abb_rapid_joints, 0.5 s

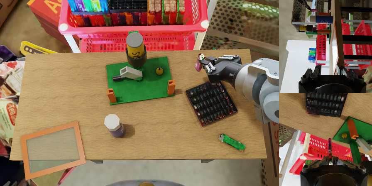R joints -133 -11 102 130 -72 37 -25, 470 -175 695, 61 35 -71, -49 87 1, 9. L joints -35 28 142 -92 57 -8 -82, 150 384 553, 87 -50 -1, -2 -1 -100, 40. Camera 136 -29 1364, 34 4 -94, -1 -100 -4
T_ROB_R: MoveAbsJ [-133.0,-10.8,102.3,130.3,-72.1,36.8,-25.0], vmax, fine, tool0;
T_ROB_R: g_MoveTo 9.4;
T_ROB_L: MoveAbsJ [-35.1,28.2,141.6,-91.9,57.2,-8.3,-82.4], vmax, fine, tool0;
T_ROB_L: g_MoveTo 40.2;

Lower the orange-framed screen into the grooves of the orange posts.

T_ROB_R: g_MoveTo 0.0;
T_ROB_L: MoveAbsJ [-45.0,34.1,144.9,-88.1,63.0,-11.8,-80.2], vmax, fine, tool0;
T_ROB_L: g_MoveTo 40.0;
